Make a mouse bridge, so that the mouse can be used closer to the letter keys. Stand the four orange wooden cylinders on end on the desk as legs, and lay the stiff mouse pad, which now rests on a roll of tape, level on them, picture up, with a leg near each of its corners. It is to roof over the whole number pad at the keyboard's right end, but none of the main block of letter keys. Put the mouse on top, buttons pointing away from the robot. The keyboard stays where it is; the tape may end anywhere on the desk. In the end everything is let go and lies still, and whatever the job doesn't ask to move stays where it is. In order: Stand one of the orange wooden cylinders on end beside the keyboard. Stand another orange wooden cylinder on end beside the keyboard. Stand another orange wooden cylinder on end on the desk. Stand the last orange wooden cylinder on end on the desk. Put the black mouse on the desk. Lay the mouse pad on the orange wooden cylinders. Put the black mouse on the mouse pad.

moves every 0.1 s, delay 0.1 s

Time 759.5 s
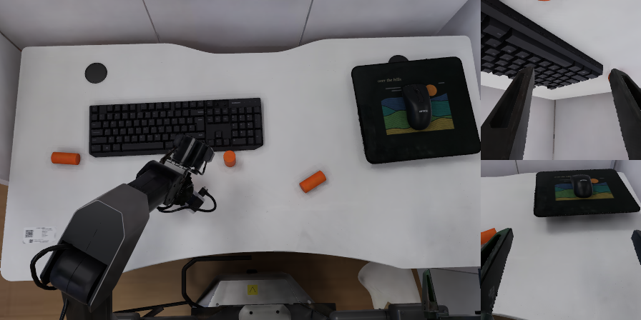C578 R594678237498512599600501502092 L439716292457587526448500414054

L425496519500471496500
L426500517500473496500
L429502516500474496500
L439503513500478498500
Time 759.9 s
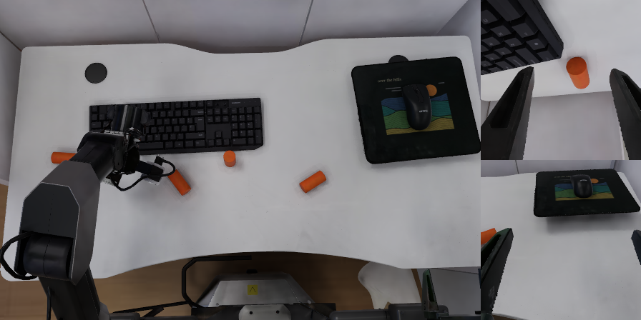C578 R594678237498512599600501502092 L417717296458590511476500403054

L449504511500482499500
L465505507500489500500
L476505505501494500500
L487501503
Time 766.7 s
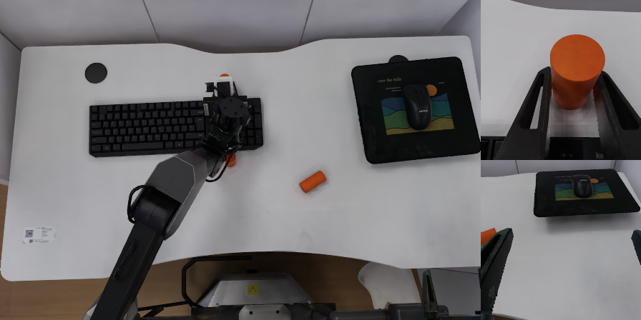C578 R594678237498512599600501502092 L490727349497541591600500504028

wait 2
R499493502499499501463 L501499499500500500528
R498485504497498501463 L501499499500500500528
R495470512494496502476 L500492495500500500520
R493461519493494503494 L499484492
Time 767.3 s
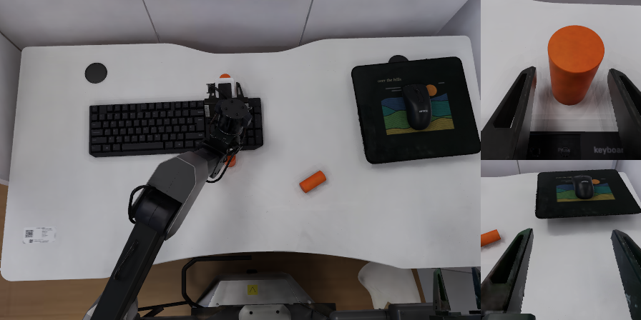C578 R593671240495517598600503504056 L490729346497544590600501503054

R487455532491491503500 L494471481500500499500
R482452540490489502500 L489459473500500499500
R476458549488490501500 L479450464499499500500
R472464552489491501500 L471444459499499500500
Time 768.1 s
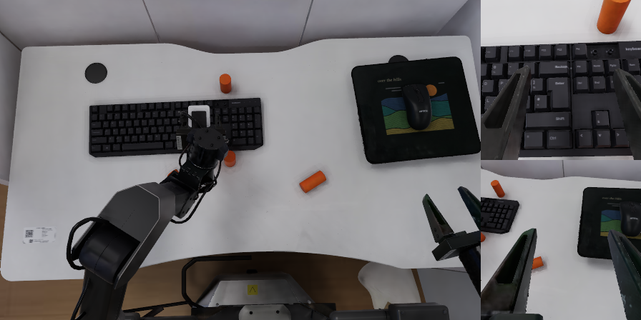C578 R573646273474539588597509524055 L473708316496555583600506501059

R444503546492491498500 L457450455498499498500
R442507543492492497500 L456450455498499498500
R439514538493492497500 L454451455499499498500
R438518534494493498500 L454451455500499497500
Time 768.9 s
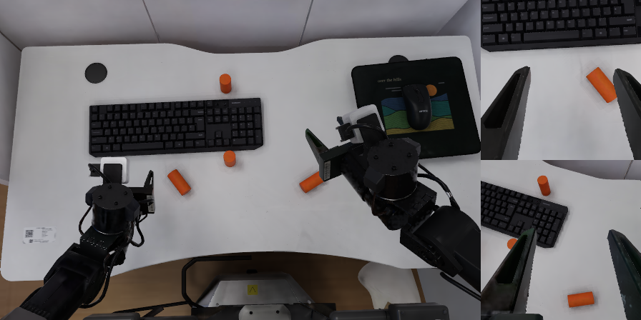C578 R524659300461556573591508542055 L441682276500570572600503497059

R436537507495493496500 L461462464503496497500
R437539504496494496500 L466465472504495498500
R439542498496494496500 L475474481504496499500
R439544494496494496500 L481481487504496499500
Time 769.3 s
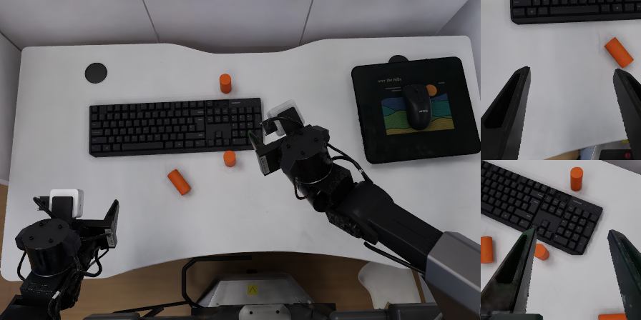C578 R501673301459561567587506548055 L431674265501570572600500499059

R442546489496494496500 L489488495503497500500
R444547486497494496500 L494491499503497500500
R447549482497494496500 L498493501
R449551479497494496500 L498494501
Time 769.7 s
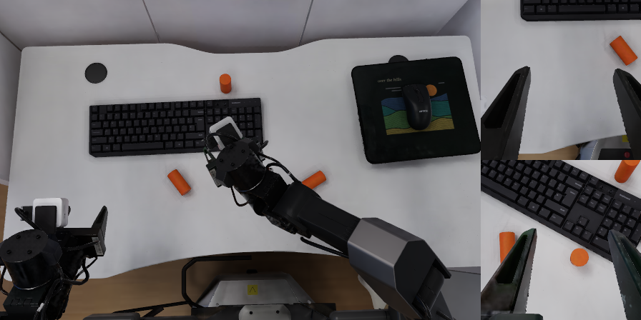C578 R480691296457566562584503555055 L430673264500569572600500500059

R455551476497494496500 L498495501
R458550474498495496500 L498495501
R467542477499496496500 L499496501
R473536479499496497500 L500497501
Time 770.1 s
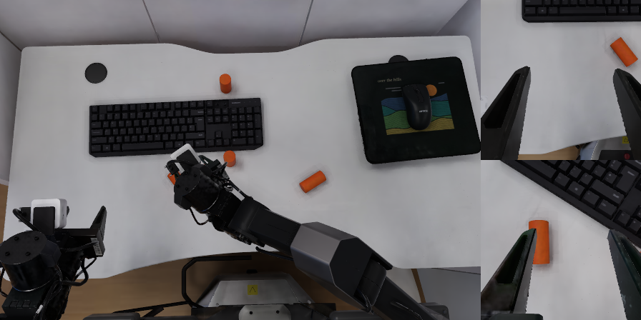C578 R467707288457569558580501559055 L429672264499569573600500501059

R484527487499498498500
R491518493
R496508497
R497502499
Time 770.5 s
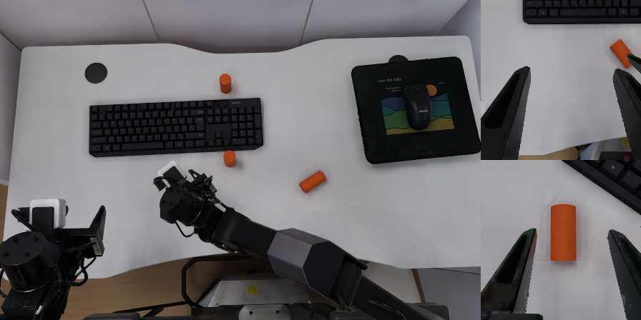C578 R463716285458571556579499561055 L429671264499568573600500501059

R498499499
hold
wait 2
R498507500
R497515501
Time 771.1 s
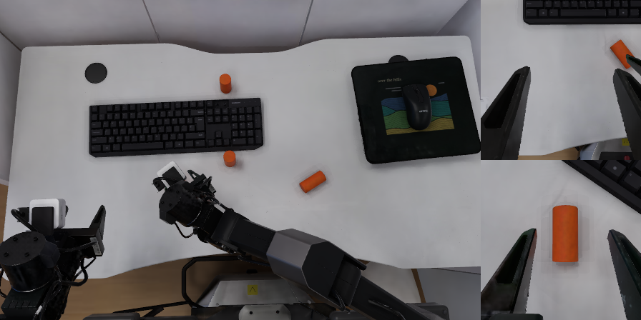C578 R462716285457570557579500561055 L429671264499568573600500501059

R497528501500499500500
R498536502
R499536501
R500531502
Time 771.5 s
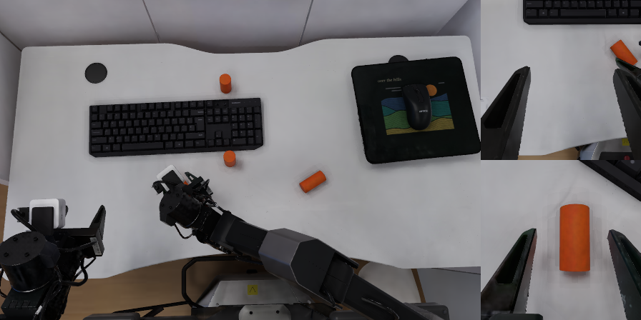C578 R460727284456570556579500561055 L429671264499568573600500501059

R501521503
R502514504
R502508503499499499460
R502505503499499499460
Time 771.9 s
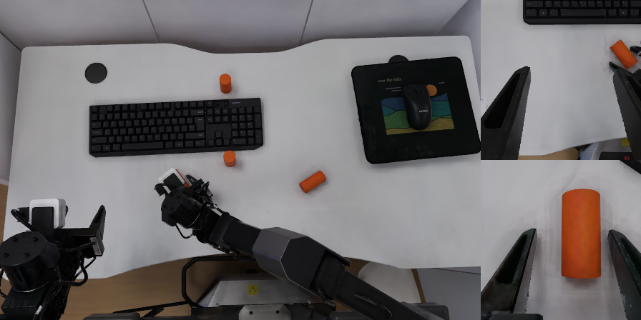C578 R460731284456570556579500562042 L429671264499568573600500501059

R502503503500500499472
R502503502500500499486
R502503501500500499486
R502503501500500499486
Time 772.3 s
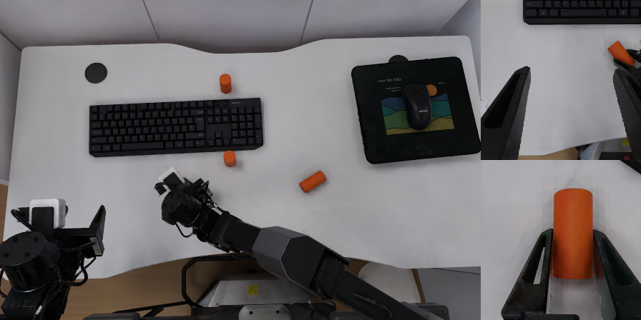C578 R460731285456570556578500562028 L429671264499568573600500501059

R502503501
R502503501
R502503501
R502502501
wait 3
R501493500
R502484500
R510466502502498495490
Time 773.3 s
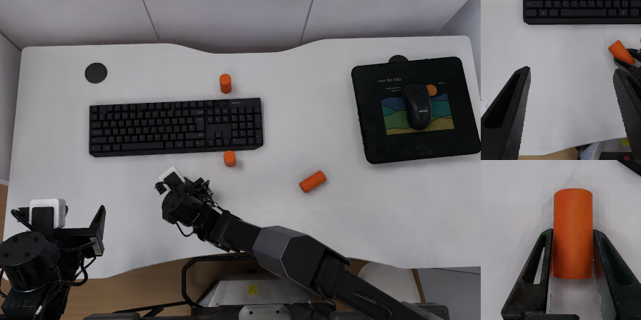C578 R461731285457572555578499562029 L429671264499568573600500501059

R516451504505496491490
R532444508508492482490
R545448510509489474490
R555462511507487469490
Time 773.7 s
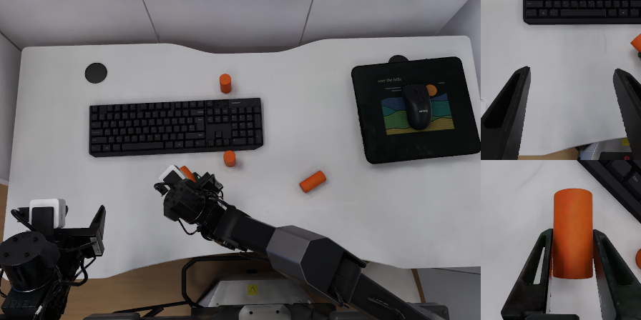C578 R474716287472577558566472570029 L429671264499568573600500501059

R557472511506486467490
R558480511503485467490
R558486510500485466490
R559490510498484466490
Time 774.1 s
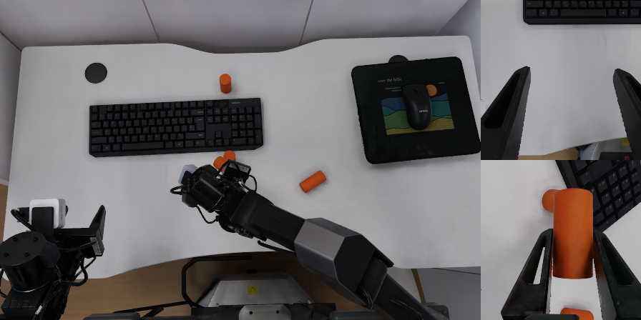C578 R497710291499581558526444579029 L429671264499568573600500501059

R558492510496484466490
R559496510494484466490
R558500510492484467490
R556505509489484469490
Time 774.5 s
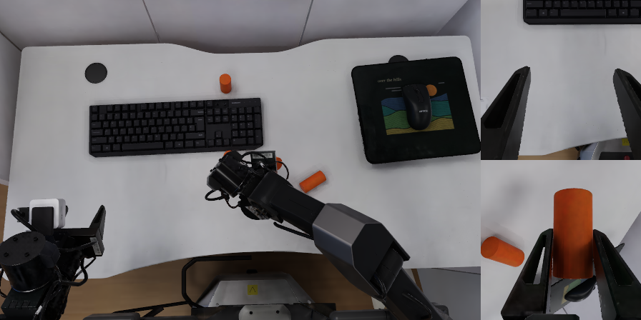C578 R523711296529579554471454584029 L429671264499568573600500501059

R554507508487485470490
R548510508488487474490
R542514507488489477490
R534518505489492482490
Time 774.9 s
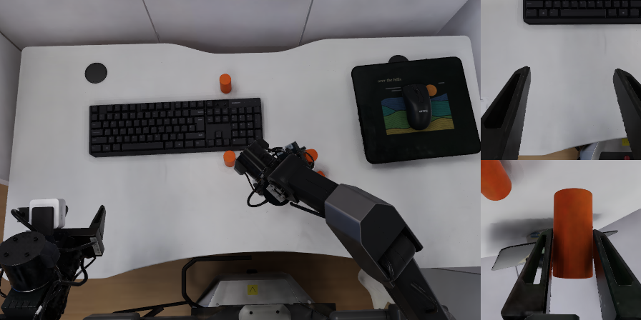C578 R541715299546574548444482581029 L429671264499568573600500501059

R527522505491493485490
R517523504494496491490
R509522502497498495490
R502516501
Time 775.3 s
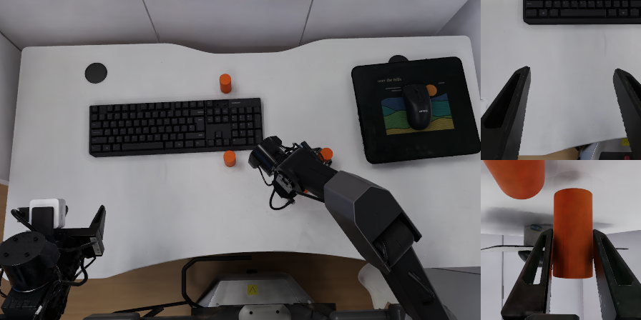C578 R549725300555571544437500578029 L429671264499568573600500501059

R499510501
R498503501
R498502501
R498502500
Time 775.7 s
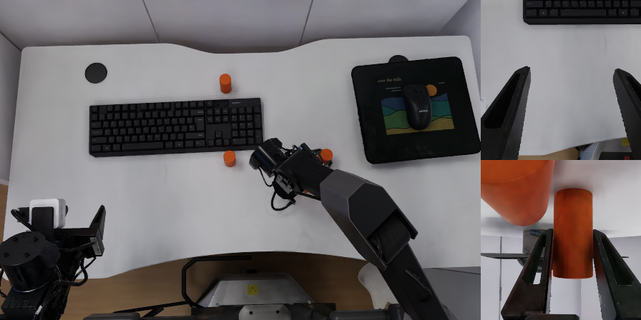C578 R550727300556570545437501577029 L429671264499568573600500501059

R497501500
R498501500
R498502500
R498501500
R498501500
R497501500500500501527
R497501500500500501527
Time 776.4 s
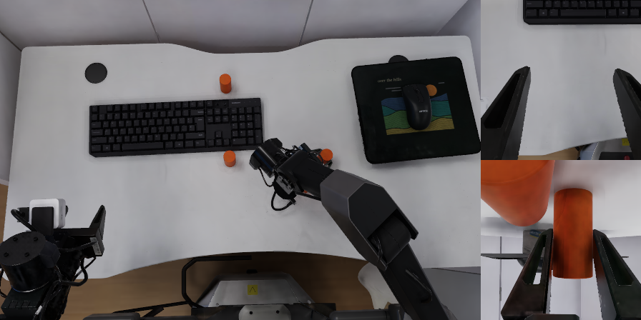C578 R549728300555571544437501577043 L429671264499568573600500501059

R495494497500500500520
R491485494
R482476486500499503500
R472470478500499505500
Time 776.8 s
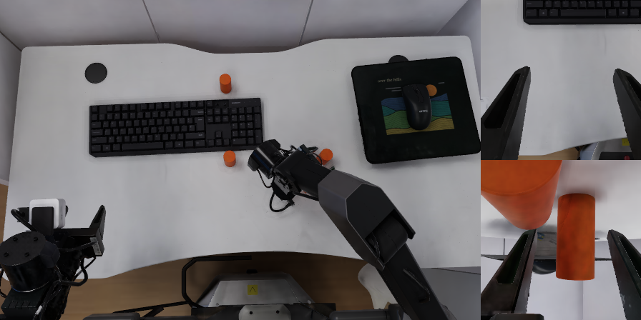C578 R547726297555572543438501578054 L429671264499568573600500501059

R464471467497501509500
R460477460494504513500
R467488462492506512500
R475495468492506510500
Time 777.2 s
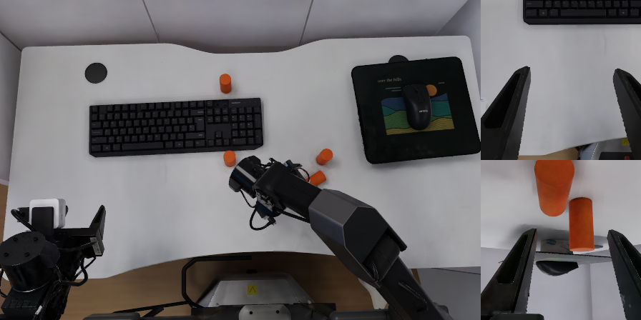C578 R533718281544584531444498583054 L429671264499568573600500501059

R490503483495504505500
R501507495497502501500
R503504500
R503501501
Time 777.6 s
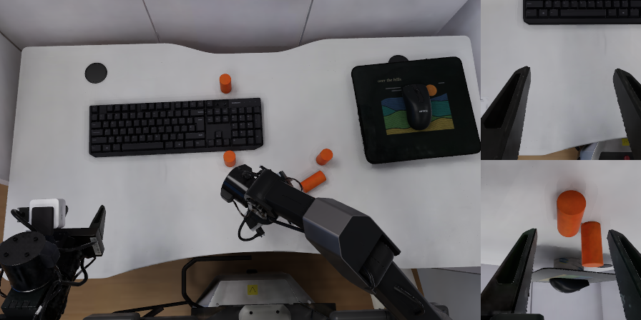C578 R532721278543587526447501585054 L429671264499568573600500501059

R501498501
R501497501
R501497501
R501497501
R501498500
hold
R505504503
R509510506
R516518511
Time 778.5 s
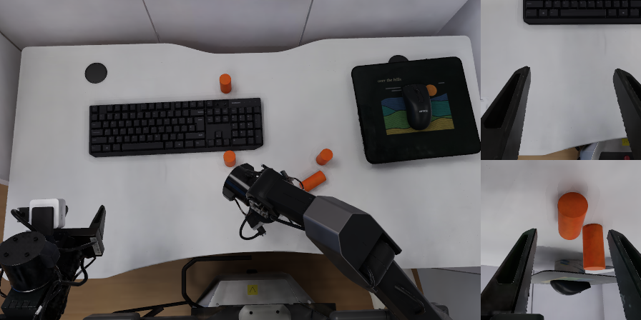C578 R533722279542587526447501585054 L429671264499568573600500501059

R521523513
R521521512
R518518510
R512512507
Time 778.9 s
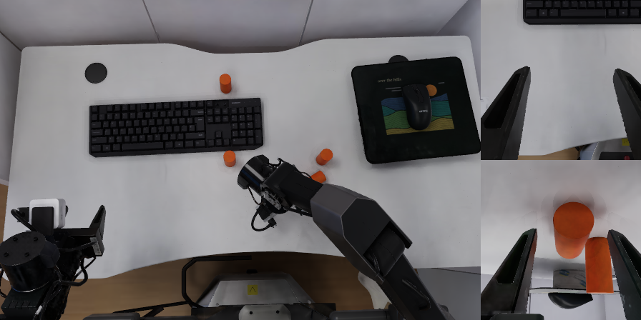C578 R540731284542587526447501585054 L429671264499568573600500501059

R509509504
R505505502501500500460
R502502501501500500460
R500500501500500500472
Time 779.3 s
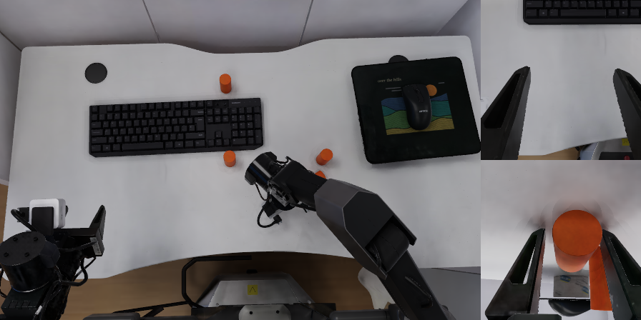C578 R542733285543587526447500585028 L429671264499568573600500501059

R500500501500500500486
R500500501500500500486
R500500500500500500486
hold
R501492499
R502484498501501501490
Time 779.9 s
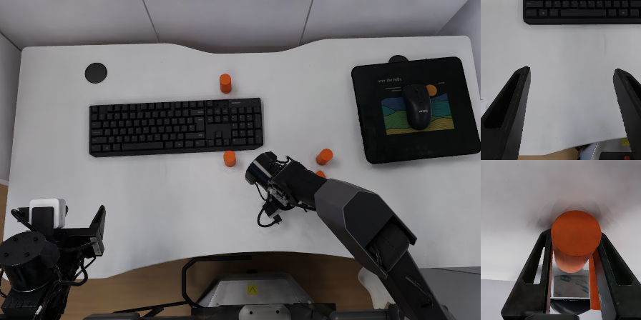C578 R542733285543587526447501585028 L429671264499568573600500501059

R505469501507508506490
R508459504513515510490
R511460513519523515490
R510467521522528518490
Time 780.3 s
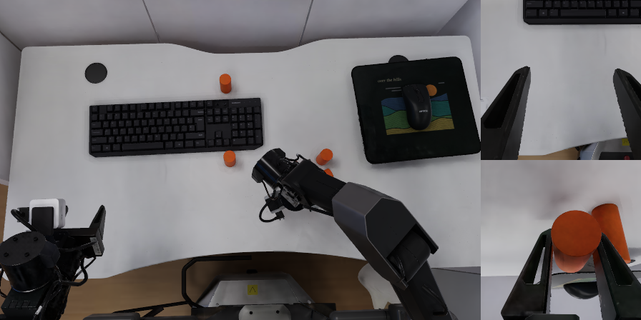C578 R545720287537587532466481592028 L429671264499568573600500501059

R510475527523530520490
R508479529523529521490
R507483532523529522490
R507486534522529522490
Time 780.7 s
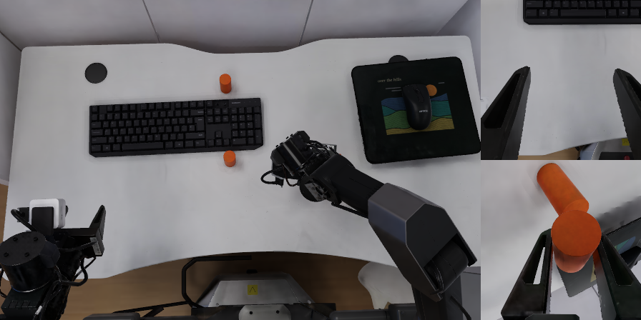C578 R547710301526584548523447582028 L429671264499568573600500501059

R506490536522529522490
R505493537522529523490
R503496538521527524490
R503498540521527525490
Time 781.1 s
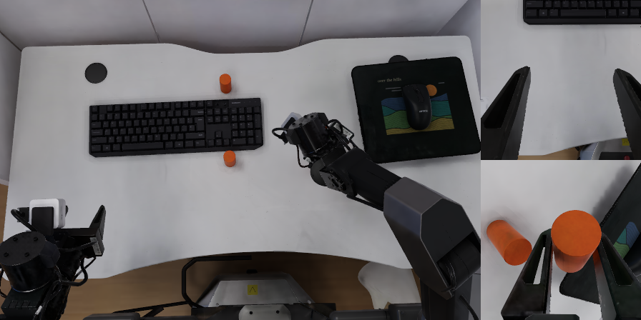C578 R548707314521576561565442550028 L429671264499568573600500501059

R503503542521526525490
R502506544521525526490
R501511545520523525490
R500514545520521525490
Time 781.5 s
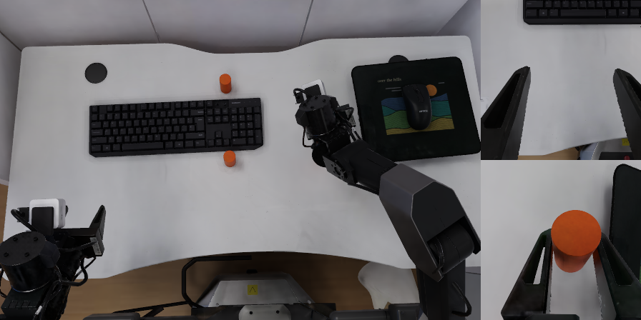C578 R548708331519564574593465507028 L429671264499568573600500501059

R498520542518518522490
R498524539515515519490
R497528532511511514490
R498529527508507510490
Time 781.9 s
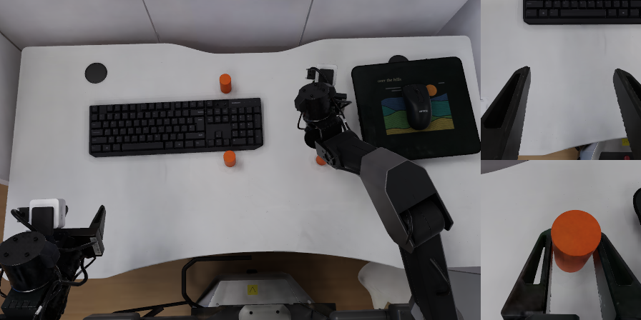C578 R547716346519553583598493481028 L429671264499568573600500501059

R498527517505504506490
R499525511503502503490
R498519505
R499512503
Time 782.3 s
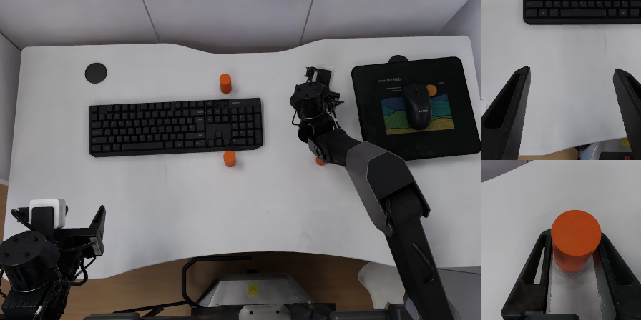C578 R547727351520550584597498478028 L429671264499568573600500501059

R499505502
R499503501
R500502500
R500502500
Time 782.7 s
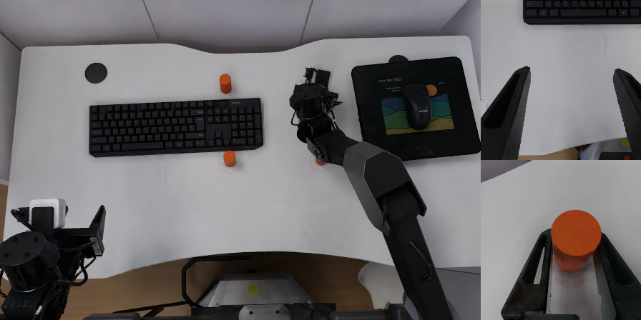C578 R547727351520549585597499478028 L429671264499568573600500501059

R500502500
R500502500
R500502500
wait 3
R500501499499500500527
R500501499499500500527
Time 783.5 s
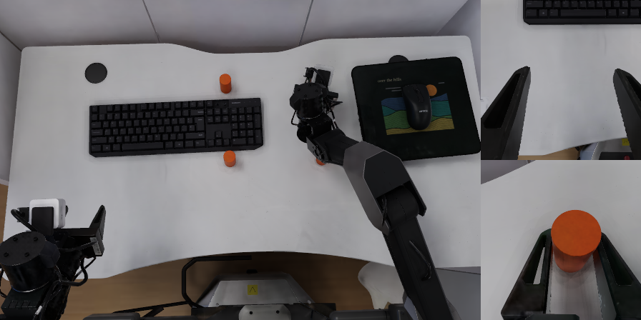C578 R547727351520550585597500478035 L429671264499568573600500501059

R499493495500500500520
R498483492
R500468483499500500500
R503456477498499499500
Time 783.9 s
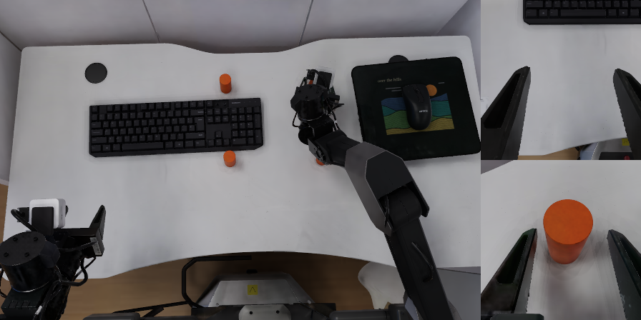C578 R548725348521552583597499477054 L429671264499568573600500501059

R520449474493495498500
R537450473489493497500
R557457479486493497533
R567464484486493498533
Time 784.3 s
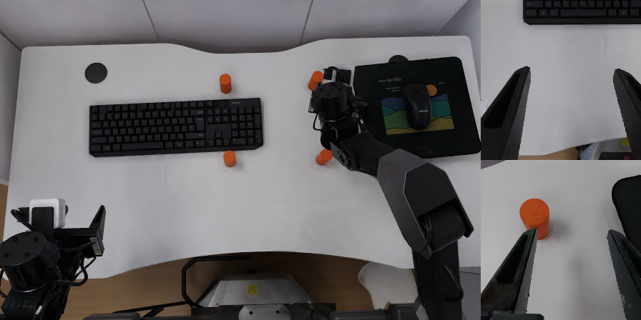C578 R562706338513564575599492490075 L429671264499568573600500501059

R571471487486492500520
R572477488487492501500
R571480490489494503500
R569482492491494504500
